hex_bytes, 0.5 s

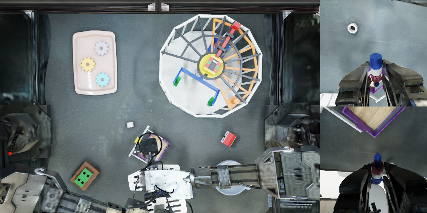R -3 798 -257, 4 96 -27, 98 2 19, 21. L 4 796 -300, -1 100 0, -99 -1 -17, 22. Camera 897, 1 100 -3, 100 -1 0

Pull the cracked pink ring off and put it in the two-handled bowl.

A2E7F273A82780B7ECD248008008007FF7F9805FFF
